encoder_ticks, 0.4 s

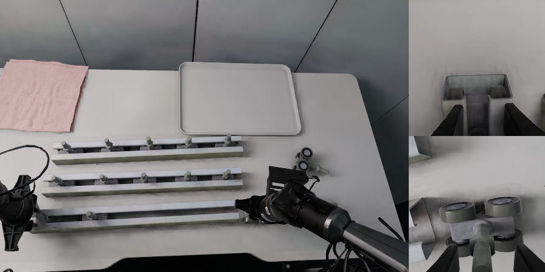R joints 40 80 -32 -10 44 57, 172 -197 82, 12 -4 -99, -17 -98 2, 39. L joints 20 85 -27 -1 38 -71, 173 369 54, 0 0 -100, 100 3 0, 29. Camera 28 22 843, 42 -9 -90, -3 -100 9
2504,2960,1682,1935,2550,2695,39,2273,3012,1736,2039,2478,1237,29

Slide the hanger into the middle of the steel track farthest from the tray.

2514,2950,1696,1903,2537,2728,40,2276,3031,1740,2033,2473,1243,30
